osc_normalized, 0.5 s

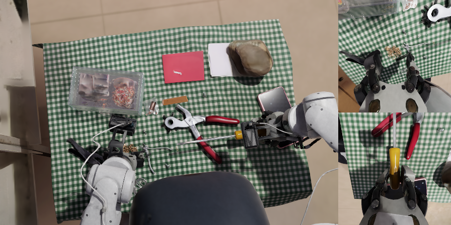R 286 -249 56, -1 50 -87, 100 2 0, 30. L 283 114 53, 36 -12 -93, -31 -95 0, 67. Camera 184 11 1301, 15 -2 -99, -14 -99 0

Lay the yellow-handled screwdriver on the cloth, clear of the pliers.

[-0.404, 0.014, -0.006, -0.073, -0.013, -0.016, 1.00, 0.000, 0.000, 0.000, 0.000, 0.000, 0.000, -0.12]
